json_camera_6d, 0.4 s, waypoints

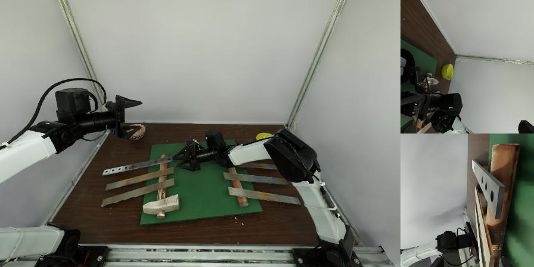R -97 119 733, -97 23 8, 23 73 64, 45. L -220 -63 607, 70 -22 68, 19 -86 -48, 88. Camera 665, 1 -77 -63
{"right": {"position": [-0.097, 0.119, 0.733], "rotation": [-0.094, -0.638, 0.764, 0.227, 0.734, 0.640], "gripper": 0.045}, "left": {"position": [-0.220, -0.063, 0.607], "rotation": [-0.693, -0.461, 0.555, 0.190, -0.859, -0.476], "gripper": 0.088}}

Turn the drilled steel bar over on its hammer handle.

{"right": {"position": [-0.105, 0.113, 0.785], "rotation": [-0.076, -0.632, 0.771, 0.211, 0.746, 0.632], "gripper": 0.046}, "left": {"position": [-0.220, -0.063, 0.607], "rotation": [-0.688, -0.461, 0.560, 0.195, -0.861, -0.470], "gripper": 0.088}}
